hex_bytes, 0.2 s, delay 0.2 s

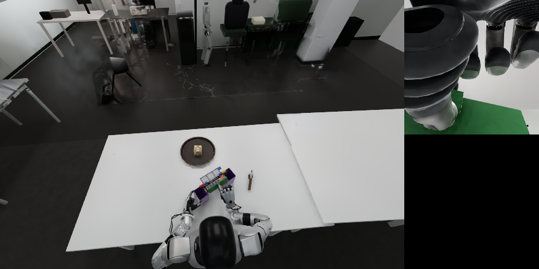R 81 921 382, -44 19 88, 12 98 -15, 17, tips -6 -85 129, -7 -115 130, 4 -79 86, 19 -84 84, 33 -87 74. L -44 1003 334, 78 39 49, -54 1 84, 69, tips -18 59 138, -20 143 131, -1 79 85, 14 83 83, 28 83 77. Camera 1062, -1 77 64, 100 2 0

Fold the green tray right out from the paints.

7FC8117FC85B81180ADF3800800800800800800800800800800800800800800800800800800800800800AF0800800800800800800800800800800800800800800800
